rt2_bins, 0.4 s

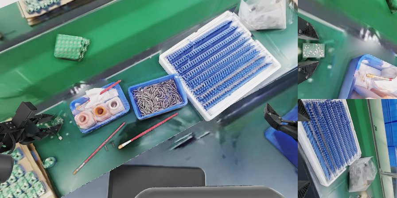R 369 -337 222, 78 20 -59, 24 -97 -1, 108. L 273 435 18, 39 -31 -87, -61 -79 0, 46. Camera 161 56 854, 27 2 -96, 8 -100 0

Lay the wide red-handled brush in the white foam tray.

0 128 128 128 128 128 128 0 126 130 166 128 128 128 147
